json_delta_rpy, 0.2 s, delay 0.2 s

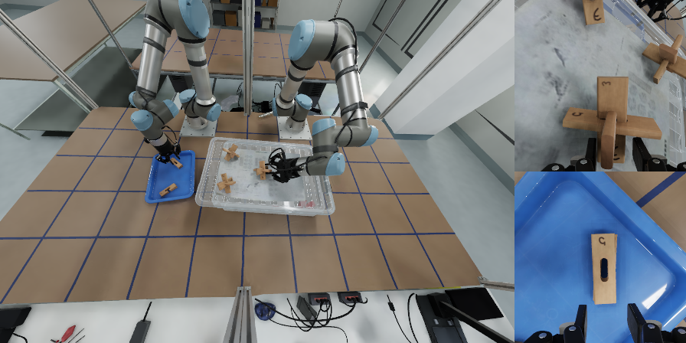R 378 -427 79, -1 1 -100, -79 62 1, 42. L 512 105 220, -34 -65 -68, -78 -20 59, 38. Camera 870 7 819, -49 7 -87, 2 100 6

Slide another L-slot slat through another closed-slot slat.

{"right": {"position": {"x": 0.4, "y": 0.4, "z": 0.2}, "grip": 0.49}, "left": {"position": {"x": 0.1, "y": 0.0, "z": -0.4}}}
